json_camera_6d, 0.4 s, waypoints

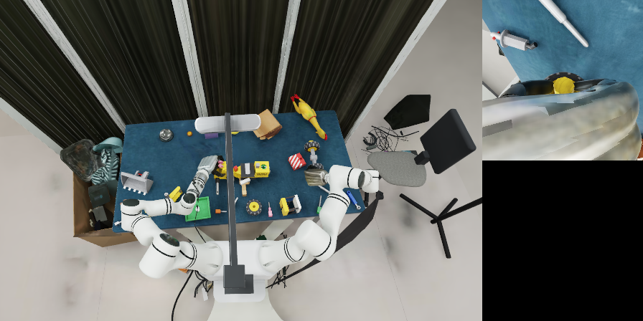R 368 64 1389, 33 -9 94, -92 21 34, 24, tips -6 92 120, -20 114 148, -18 82 83, -33 77 73, -53 77 67. L -85 45 1387, 69 27 67, -9 -89 45, 45, tips -4 88 141, 13 129 162, 19 77 104, 39 77 99, 54 76 80. Camera 1356, 0 -45 -89
{"right": {"position": [0.368, 0.064, 1.389], "rotation": [0.226, 0.974, 0.017, -0.916, 0.207, 0.344], "gripper": 0.024, "thumb": [-0.006, 0.092, 0.120], "index": [-0.020, 0.114, 0.148], "middle": [-0.018, 0.082, 0.083], "ring": [-0.033, 0.077, 0.073], "little": [-0.053, 0.077, 0.067]}, "left": {"position": [-0.085, 0.045, 1.387], "rotation": [-0.717, 0.367, 0.593, -0.086, -0.890, 0.448], "gripper": 0.045, "thumb": [-0.004, 0.088, 0.141], "index": [0.013, 0.129, 0.162], "middle": [0.019, 0.077, 0.104], "ring": [0.039, 0.077, 0.099], "little": [0.054, 0.076, 0.080]}}

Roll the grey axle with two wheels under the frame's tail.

{"right": {"position": [0.310, 0.077, 1.370], "rotation": [0.149, 0.988, 0.049, -0.971, 0.137, 0.194], "gripper": 0.000, "thumb": [-0.006, 0.092, 0.120], "index": [-0.020, 0.114, 0.148], "middle": [-0.018, 0.082, 0.083], "ring": [-0.033, 0.077, 0.073], "little": [-0.053, 0.077, 0.067]}, "left": {"position": [-0.085, 0.045, 1.387], "rotation": [-0.716, 0.368, 0.593, -0.086, -0.890, 0.448], "gripper": 0.000, "thumb": [-0.004, 0.088, 0.142], "index": [0.013, 0.128, 0.162], "middle": [0.019, 0.077, 0.104], "ring": [0.039, 0.077, 0.099], "little": [0.054, 0.076, 0.080]}}
